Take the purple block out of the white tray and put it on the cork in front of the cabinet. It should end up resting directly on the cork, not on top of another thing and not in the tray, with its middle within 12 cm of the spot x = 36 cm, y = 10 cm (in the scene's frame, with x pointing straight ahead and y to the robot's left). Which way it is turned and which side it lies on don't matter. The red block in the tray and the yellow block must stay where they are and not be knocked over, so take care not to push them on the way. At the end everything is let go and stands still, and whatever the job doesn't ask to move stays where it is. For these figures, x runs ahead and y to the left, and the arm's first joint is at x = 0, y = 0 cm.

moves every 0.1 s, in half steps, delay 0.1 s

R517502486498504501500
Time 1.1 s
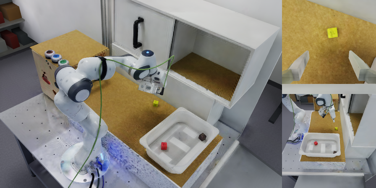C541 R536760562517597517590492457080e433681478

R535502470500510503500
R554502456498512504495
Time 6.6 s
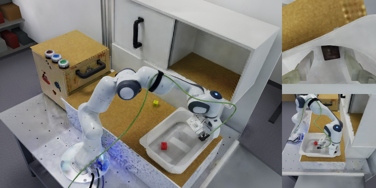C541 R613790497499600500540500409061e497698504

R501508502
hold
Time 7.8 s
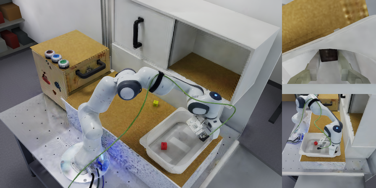C541 R613792497500600500540500408033e497698504

R499430498
R497416497
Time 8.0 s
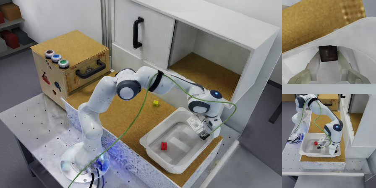C541 R613787498500600500540500409033e496697503

R499404498
R497402500
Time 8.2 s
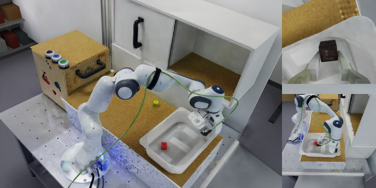C541 R613778498500600500540500409033e495696502

R497414500
R497426497
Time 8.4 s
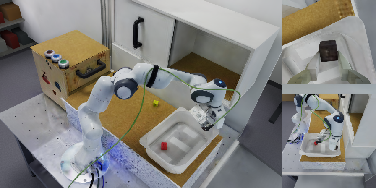C541 R613768498500600500541500409033e494695502

R499464496
R500490497
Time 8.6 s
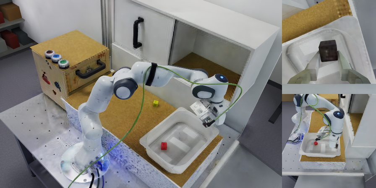C541 R613761498500600500541500409033e493695501

R499506498
hold
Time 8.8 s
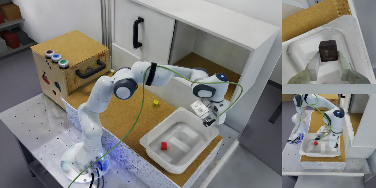C541 R613761497499600500540500409033e493695501

hold
hold
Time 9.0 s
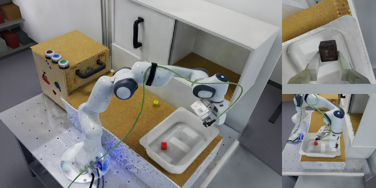C541 R613761497500600500540500409033e494695501

hold
hold
hold
